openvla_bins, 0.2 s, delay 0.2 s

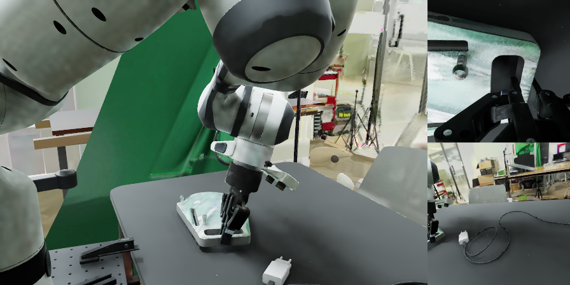R 25 207 830, -29 95 5, 22 12 -97, 16. Camera 457, 0 -96 -27

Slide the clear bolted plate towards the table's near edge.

130 132 129 132 125 128 0
